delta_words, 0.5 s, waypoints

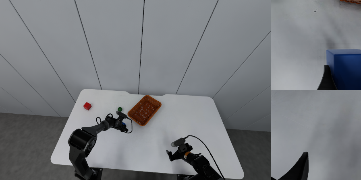R 272 853 213, -23 83 51, 91 1 41, 98. L -94 923 391, 16 94 29, 87 0 -50, 48. Camera 1004, 1 77 64, 100 -2 0

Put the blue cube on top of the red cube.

R right 0 open 2 L left 183 up 20 away 97 tipnear 1 ccw 28 close 44
